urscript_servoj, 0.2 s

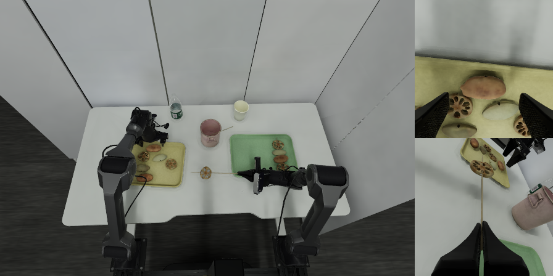R joints -5 114 -32 -81 -64 -27, 293 -135 67, 31 86 -40, 81 -2 59, 1. L joints -7 127 -100 1 65 -7, 448 254 56, 4 0 -100, 1 -100 0, 87. Camera -96 30 1034, 50 -2 -86, -2 -100 2
servoj([-0.0944, 1.9967, -0.5602, -1.4168, -1.1145, -0.4654]) # right
rq_move(252) # right
servoj([-0.1240, 2.2132, -1.7519, 0.0181, 1.1427, -0.1287]) # left
rq_move(32) # left

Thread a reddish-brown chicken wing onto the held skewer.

rq_move(255) # right
servoj([-0.1217, 2.2740, -1.7894, 0.0161, 1.1679, -0.0485]) # left
rq_move(28) # left
